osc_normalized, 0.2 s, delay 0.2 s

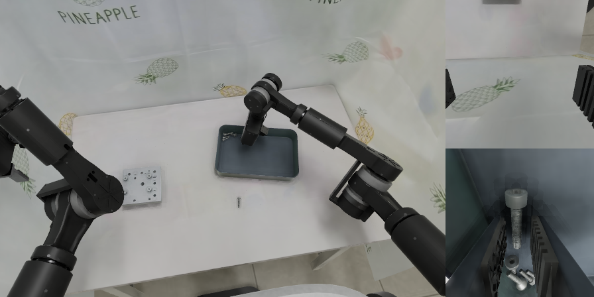R 637 -142 25, 7 15 -99, -91 42 0, 17. L 462 397 349, -1 0 -100, -100 2 1, 80. Camera 73 37 943, 50 -9 -86, -17 -99 0

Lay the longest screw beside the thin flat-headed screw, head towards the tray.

[0.006, -0.013, -0.011, 0.000, 0.000, 0.000, 0.95, 0.000, 0.000, 0.000, 0.000, 0.000, 0.000, -1.00]
